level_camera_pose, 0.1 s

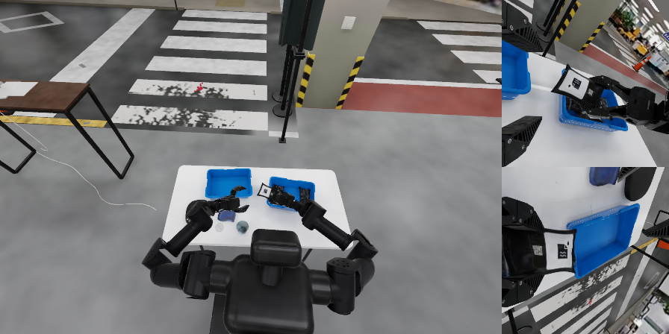R 162 1126 671, -53 57 63, 35 -52 78, 59. L 9 1081 620, 67 47 57, 20 63 -75, 98. Camera 1285, 2 79 62, 100 -3 0
R540781418447557563535448578059 L502770405567547557520563425098

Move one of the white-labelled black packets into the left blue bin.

R532779415439557555513439578020 L507769407567556549503564423098
